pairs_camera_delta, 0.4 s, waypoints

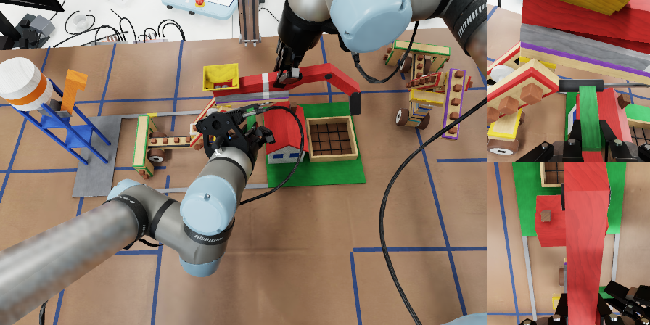R 73 -173 645, -17 41 90, 3 91 -41, 24. L 18 -77 715, 23 -47 85, 92 -18 -35, 18. Camera 828, -5 -41 -91

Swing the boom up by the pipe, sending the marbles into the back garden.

R: position x=+0 y=+0 z=+0 grip=-24 | L: position x=-5 y=+1 z=+2 rotation rx=+0.0 ry=+0.1 rz=+0.1 grip=-18
